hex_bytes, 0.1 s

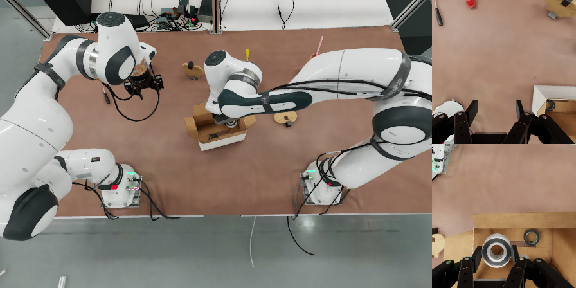R 57 821 368, 19 97 -16, -96 15 -26, 54. L -289 724 446, -5 100 -1, 96 5 27, 68. Camera 1051, -1 95 30, 100 1 0

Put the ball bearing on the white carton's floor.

7E081489A800800800D808008008008008008003B6
